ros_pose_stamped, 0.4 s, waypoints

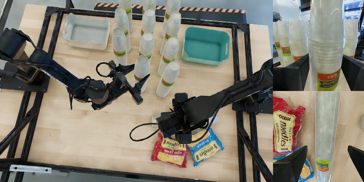R -134 -160 83, 11 1 -99, 98 14 11, 73. L 1 -2 206, 67 -74 0, -74 -67 -1, 49. Camera -297 2 891, 31 1 -95, 9 -100 1
right_pose: {position: {x: -0.1345, y: -0.1603, z: 0.0826}, orientation: {x: 0.656, y: 0.753, z: 0.041, w: 0.038}}
right_gripper: {position: 0.0730}
left_pose: {position: {x: 0.0007, y: -0.0017, z: 0.2063}, orientation: {x: 0.646, y: -0.290, z: 0.647, w: 0.284}}
left_gripper: {position: 0.0487}

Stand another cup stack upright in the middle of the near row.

right_pose: {position: {x: -0.1361, y: -0.1601, z: 0.0817}, orientation: {x: 0.662, y: 0.748, z: 0.038, w: 0.034}}
right_gripper: {position: 0.0738}
left_pose: {position: {x: 0.0029, y: -0.0023, z: 0.2065}, orientation: {x: 0.645, y: -0.280, z: 0.650, w: 0.288}}
left_gripper: {position: 0.0072}
